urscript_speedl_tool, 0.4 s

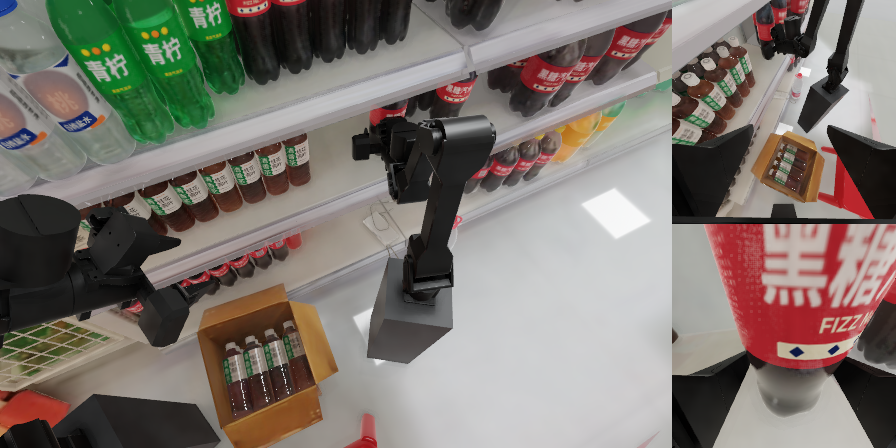R 117 619 642, -13 23 96, 99 0 13, 86. L -210 429 187, 53 68 50, 69 -1 -72, 86. Camera 1083, -1 86 50, 100 1 0

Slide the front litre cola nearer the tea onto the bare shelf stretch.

speedl(in_tool([0.009, 0.003, -0.029, -0.01, -0.08, 0.00]), a=5) # right
rq_move(0) # right
speedl(in_tool([0.000, 0.000, 0.000, 0.00, 0.00, 0.00]), a=5) # left
rq_move(1) # left
